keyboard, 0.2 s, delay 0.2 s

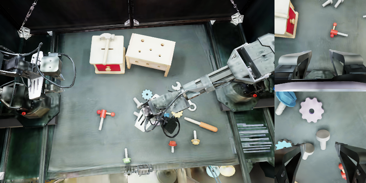R 31 759 155, -10 99 7, -57 0 -82, 55. L -273 587 231, 43 90 6, 11 1 -99, 36. Camera 825, 0 94 33, 100 0 0

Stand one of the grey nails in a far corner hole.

R> r1
